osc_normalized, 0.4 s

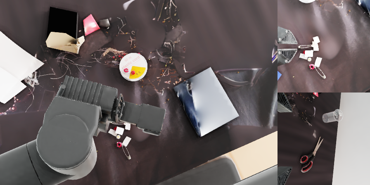R 369 -318 216, 76 25 -59, 30 -95 -2, 108. L 300 89 20, 0 0 -100, -85 52 0, 13. Camera 162 52 850, 20 -6 -98, -30 -95 0

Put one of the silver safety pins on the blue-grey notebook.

[0.000, 0.000, 0.000, 0.000, 0.000, 0.000, -1.00, -0.001, -0.002, -0.033, 0.000, 0.000, 0.000, 0.74]
